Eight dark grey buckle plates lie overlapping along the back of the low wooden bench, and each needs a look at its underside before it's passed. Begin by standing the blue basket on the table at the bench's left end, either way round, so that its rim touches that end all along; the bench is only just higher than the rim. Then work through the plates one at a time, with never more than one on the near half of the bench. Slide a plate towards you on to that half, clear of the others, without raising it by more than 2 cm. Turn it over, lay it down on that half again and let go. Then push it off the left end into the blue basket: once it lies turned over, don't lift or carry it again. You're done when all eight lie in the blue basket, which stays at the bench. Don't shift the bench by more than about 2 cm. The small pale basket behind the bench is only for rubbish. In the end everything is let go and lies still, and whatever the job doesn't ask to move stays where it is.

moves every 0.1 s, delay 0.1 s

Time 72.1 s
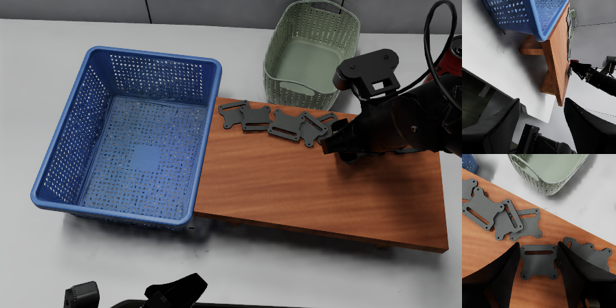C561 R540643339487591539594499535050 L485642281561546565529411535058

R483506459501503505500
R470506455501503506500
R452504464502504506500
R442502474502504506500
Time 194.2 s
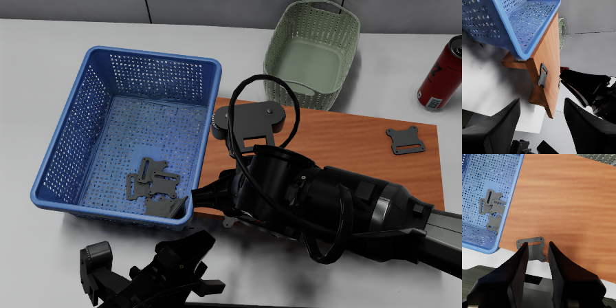C561 R504636315492592538599502516019 L488640297561537570523407530057

R545496495489516497489 L510499518502503498500
R535502495491512498500 L507497508502502498500
R521504496494507498500 L504497503
R511504497496503498500 L502497501
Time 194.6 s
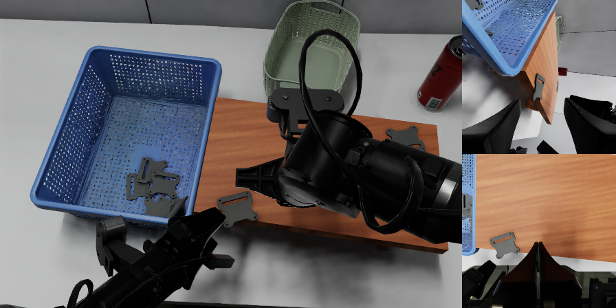C561 R517633314499595530600502498000 L491641303564535568522406528057

R506504498498501498500 L502497501
R505503498 L501497501
R505503498 L501497501
R505503498 L501498501
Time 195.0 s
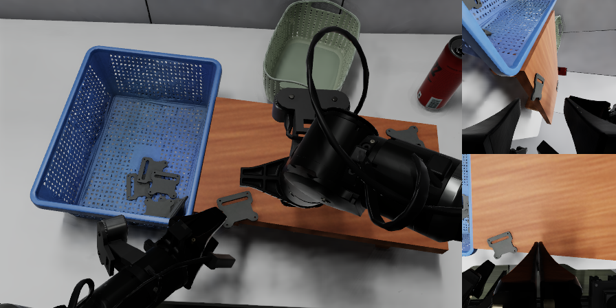C561 R518633313499596529600502497000 L491641303564535568522406527057

R504503499 L501498500
R503502500
hold
hold
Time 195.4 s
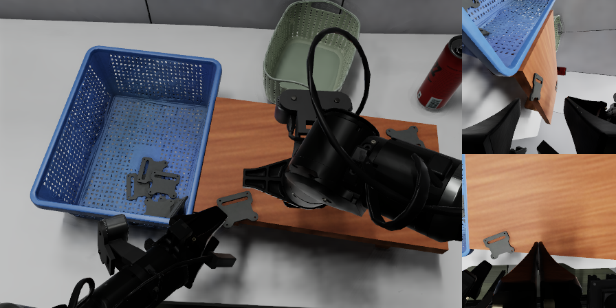C561 R519634313500596528600501497000 L491641303564534568522406527057

hold
hold
L505503505500496500500
L510506509499493500500
L511507512499494501500
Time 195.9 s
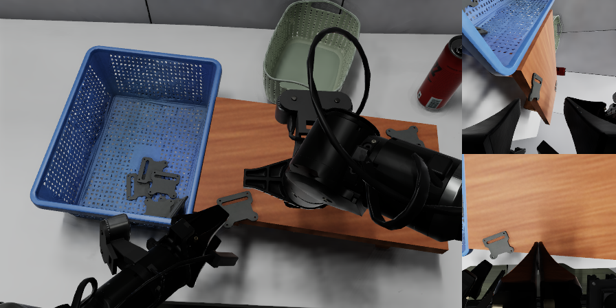C561 R519634313500596528600501497000 L492641304563534570521406527057

L509507512500497501500
L506505508500499502460
L503504505500500501460
L502503501500501501460
